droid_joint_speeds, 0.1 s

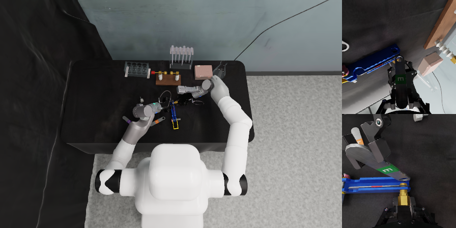R joints 76 18 -116 -38 60 -14 61, 502 -41 23, -11 70 -70, 99 16 0, 21. L joints -17 11 24 -107 -134 -26 67, 454 3 116, 47 -57 -68, 87 16 47, 22. Camera -6 10 1245, 33 -1 -94, 2 -100 1

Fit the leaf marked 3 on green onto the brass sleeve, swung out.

[0.00, 0.00, 0.00, 0.00, 0.00, 0.00, 0.00, 1.00, 0.03, 0.00, 0.00, 0.05, -0.01, 0.06, -0.07, 1.00]
